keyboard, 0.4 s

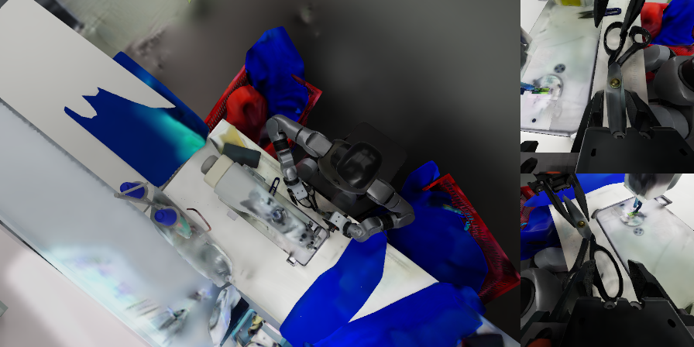R 183 1396 127, 38 61 -69, -90 7 -43, 46. L 284 1405 65, -61 68 42, 55 -2 84, 27. Camera 1451, 0 98 17, 100 0 0

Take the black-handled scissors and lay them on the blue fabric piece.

R> a22 f4 w24 i1 e11 j1 x1 L> d44 f1 s32 k1 q10 l2 x27
